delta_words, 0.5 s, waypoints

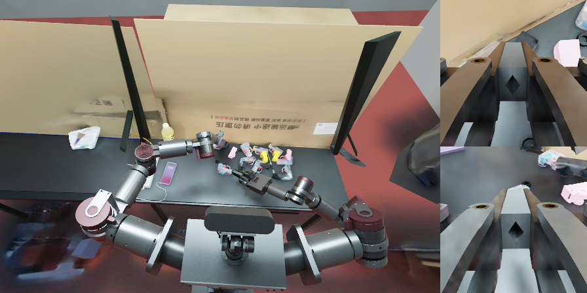R 100 1125 530, -66 49 57, 65 -1 76, 0. L 35 1153 736, 27 85 45, 85 1 -52, 0. Camera 1222, 1 85 52, 100 -2 0

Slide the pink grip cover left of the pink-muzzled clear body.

R left 1 up 1 tipaway 1 tipleft 1 L left 2 down 5 away 4 tipnear 1 ccw 1
